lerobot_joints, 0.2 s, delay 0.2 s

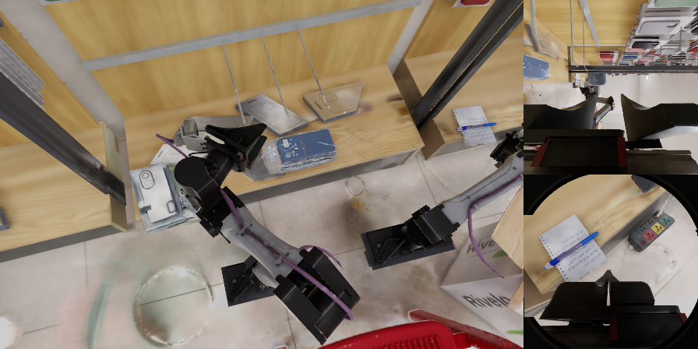R joints -72 145 69 41 -26 -17, 226 -661 34, 65 -55 -53, -65 -76 -1, 0. L joints 32 59 26 31 76 -90, 263 151 418, 72 -70 0, 1 1 100, 49. Camera -81 225 1076, 35 -8 -93, -23 -97 0
{"right_j1.pos": -71.5, "right_j2.pos": 145.4, "right_j3.pos": 68.6, "right_j4.pos": 40.6, "right_j5.pos": -26.1, "right_j6.pos": -17.1, "right_grip.pos": 0, "left_j1.pos": 32.2, "left_j2.pos": 58.7, "left_j3.pos": 26.3, "left_j4.pos": 31.2, "left_j5.pos": 76.1, "left_j6.pos": -89.7, "left_grip.pos": 57}

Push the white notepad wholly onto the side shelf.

{"right_j1.pos": -71.4, "right_j2.pos": 145.6, "right_j3.pos": 69.4, "right_j4.pos": 41.1, "right_j5.pos": -27.0, "right_j6.pos": -16.8, "right_grip.pos": 0, "left_j1.pos": 32.2, "left_j2.pos": 58.7, "left_j3.pos": 26.3, "left_j4.pos": 31.2, "left_j5.pos": 76.1, "left_j6.pos": -89.7, "left_grip.pos": 58}
